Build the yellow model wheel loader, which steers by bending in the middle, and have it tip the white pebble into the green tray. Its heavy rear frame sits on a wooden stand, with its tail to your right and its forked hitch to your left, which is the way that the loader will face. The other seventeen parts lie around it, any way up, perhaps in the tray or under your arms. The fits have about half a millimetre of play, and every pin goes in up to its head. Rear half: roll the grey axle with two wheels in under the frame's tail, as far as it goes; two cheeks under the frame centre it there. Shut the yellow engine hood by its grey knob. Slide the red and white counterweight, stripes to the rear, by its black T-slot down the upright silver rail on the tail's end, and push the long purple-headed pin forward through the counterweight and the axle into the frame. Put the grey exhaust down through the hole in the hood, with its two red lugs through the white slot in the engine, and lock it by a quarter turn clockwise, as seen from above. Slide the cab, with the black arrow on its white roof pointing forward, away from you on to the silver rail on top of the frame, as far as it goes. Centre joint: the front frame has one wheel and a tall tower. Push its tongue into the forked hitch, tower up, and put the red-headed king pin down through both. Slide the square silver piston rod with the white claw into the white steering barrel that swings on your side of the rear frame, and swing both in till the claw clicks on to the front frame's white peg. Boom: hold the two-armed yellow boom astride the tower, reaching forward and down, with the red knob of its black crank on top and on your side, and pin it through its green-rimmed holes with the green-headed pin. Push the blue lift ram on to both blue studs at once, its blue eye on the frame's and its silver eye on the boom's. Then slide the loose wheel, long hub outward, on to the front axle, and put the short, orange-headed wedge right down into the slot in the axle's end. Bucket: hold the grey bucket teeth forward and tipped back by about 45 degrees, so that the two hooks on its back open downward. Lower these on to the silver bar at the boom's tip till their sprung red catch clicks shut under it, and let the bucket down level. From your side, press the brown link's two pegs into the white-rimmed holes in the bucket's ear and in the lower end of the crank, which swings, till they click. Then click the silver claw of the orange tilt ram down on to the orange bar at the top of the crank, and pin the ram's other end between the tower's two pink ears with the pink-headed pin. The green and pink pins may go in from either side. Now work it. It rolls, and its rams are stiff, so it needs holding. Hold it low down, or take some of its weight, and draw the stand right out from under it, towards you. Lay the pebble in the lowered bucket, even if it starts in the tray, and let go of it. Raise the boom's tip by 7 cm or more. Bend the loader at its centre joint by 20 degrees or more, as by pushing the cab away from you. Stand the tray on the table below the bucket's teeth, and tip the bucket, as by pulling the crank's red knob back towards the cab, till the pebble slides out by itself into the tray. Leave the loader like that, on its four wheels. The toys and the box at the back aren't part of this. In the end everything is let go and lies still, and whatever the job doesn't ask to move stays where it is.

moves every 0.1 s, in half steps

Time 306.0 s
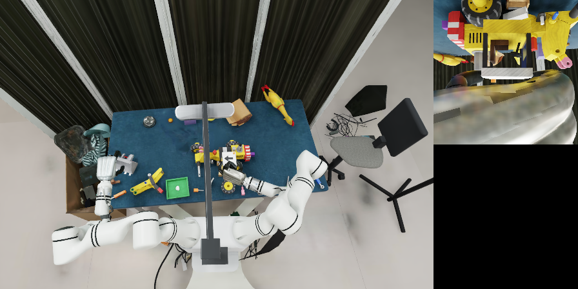C563 R517794374493552585400496494067e594731344 L387781371530574560485442580045e379717275

R494514503504496498490e500512498
R494512503504496498490
R494512503504498496490
R494514501502498496490
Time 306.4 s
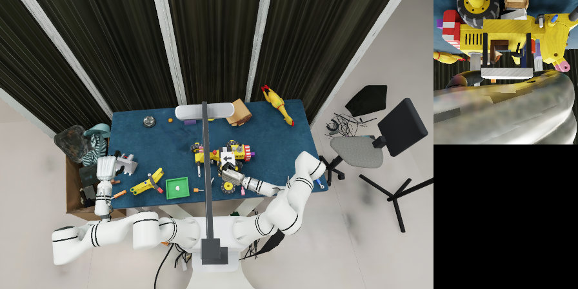C563 R515797375492549587400497492067e593734344 L387781371530574560485442580045e379717275

R498510502
R498504500
hold
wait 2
R500502502498498500490
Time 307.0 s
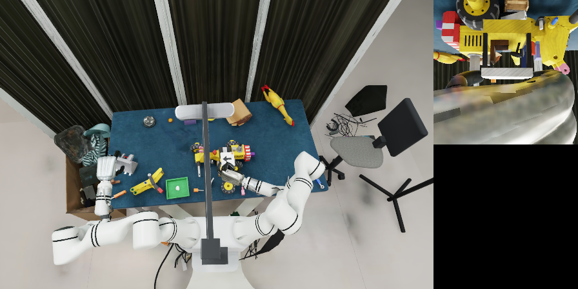C563 R515798375492550586400498492067e593734344 L387781371530574560485442580045e379717275

R500504506496496502490
R499504508498496504490
R499504508498498504490
hold
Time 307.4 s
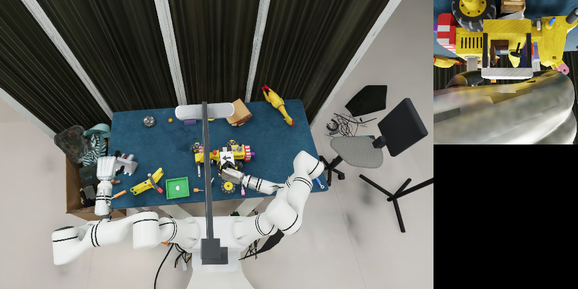C563 R515798376489552585401495490067e592734345 L387781371530574560485442580045e379717275

hold
hold
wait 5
R502504498496500498490
R504506498496500496490
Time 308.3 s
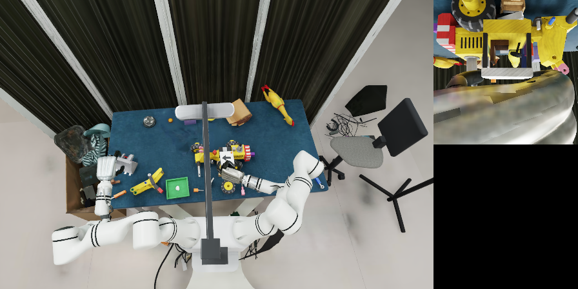C563 R515798377489552585401495490067e592733345 L387781371530574560485442580045e379717275

R500500500500500500490
hold
R502498498
R502498498
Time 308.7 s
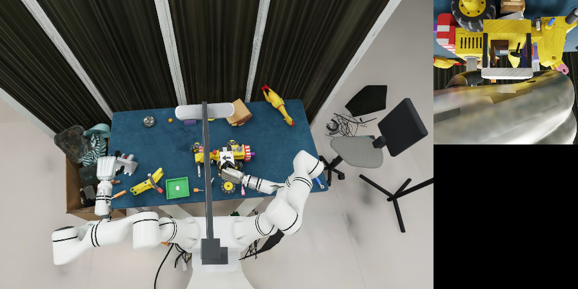C563 R515798376489552585401495490067e592733345 L387781371530574560485442580045e379717275

hold
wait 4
R502496502498500498490
R502496504496500496490
R500494506496500496490
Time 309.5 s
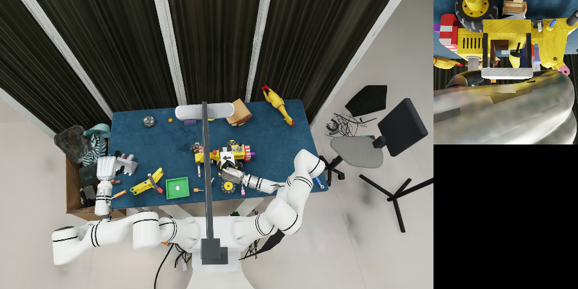C563 R515798376490554583401497490067e592731345 L387781371530574560485442580045e379717275

R500494504496500498490
R500496504
R500496502
R498498502
